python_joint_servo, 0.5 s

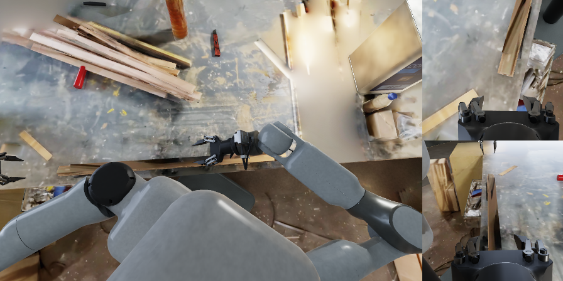R joints 26 54 -68 114 59 -18 -49, 201 146 211, -49 65 -58, 80 60 0, 63. L joints 163 -66 -112 -77 -20 -30 81, -216 674 161, 17 -13 -98, -60 -80 0, 72. Camera 111 12 972, 21 14 -97, 56 -83 0
right.servo_j([0.460, 0.944, -1.192, 1.996, 1.025, -0.308, -0.855])
right.gripper.move(0.063)
left.servo_j([2.837, -1.144, -1.947, -1.345, -0.348, -0.526, 1.422])
left.gripper.move(0.072)

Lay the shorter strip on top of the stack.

finish()
